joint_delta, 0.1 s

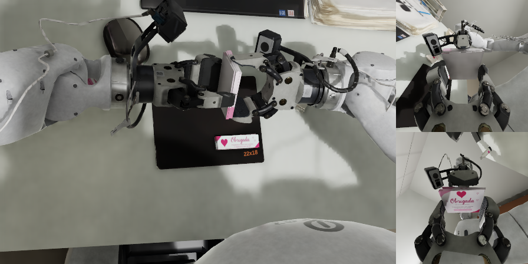R joints -62 -49 46 -93 70 29 50, 339 -2 212, 0 100 0, -71 0 -70, 84. L joints 15 -45 24 -90 -4 -49 15, 338 7 209, 0 -100 0, -71 0 70, 68. Camera 152 198 873, 16 -21 -96, -4 -98 21

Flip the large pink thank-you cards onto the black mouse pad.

R500501499500501499500459 L498500501499498500499528
